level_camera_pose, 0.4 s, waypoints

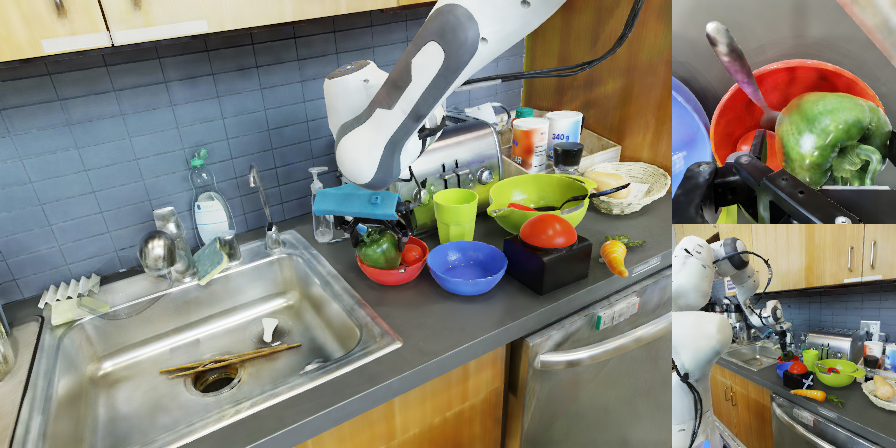R 32 419 749, 8 98 19, -92 0 38, 87. Camera 481, -5 43 90, 99 12 0
R508605437508598519408500538087

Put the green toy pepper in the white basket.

R507608439507598518408499538087
